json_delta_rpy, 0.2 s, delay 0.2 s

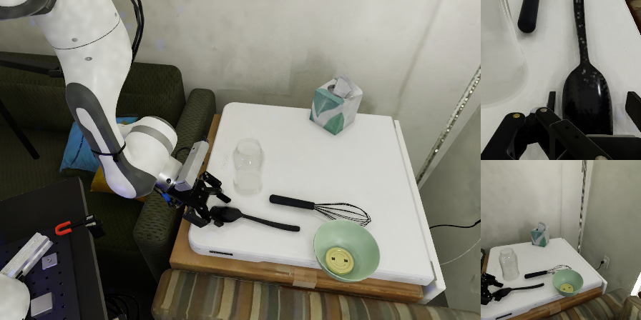R 501 68 21, 60 -49 -63, -63 -78 0, 74. Camera 343 -363 739, 29 60 -74, 90 -43 0

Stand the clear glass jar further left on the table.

{"arm": {"position": {"x": -3.4, "y": 2.9, "z": 42.0}, "rotation": {"roll": 3.0, "pitch": 2.2, "yaw": -2.2}, "grip": 1.00}}
